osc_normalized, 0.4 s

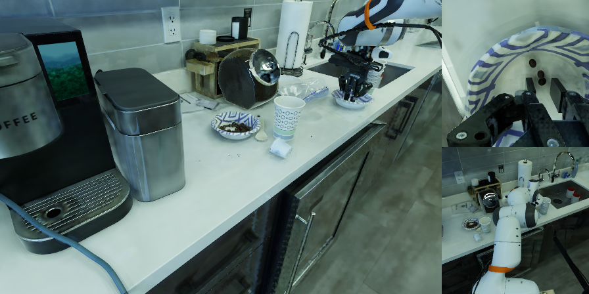R 687 -319 15, -3 0 -100, 100 -1 -3, 25. Camera 91 566 404, 74 -40 -55, -46 -89 2

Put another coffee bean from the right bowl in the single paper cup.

[0.003, 0.000, 0.007, 0.004, 0.004, 0.005, 1.00]
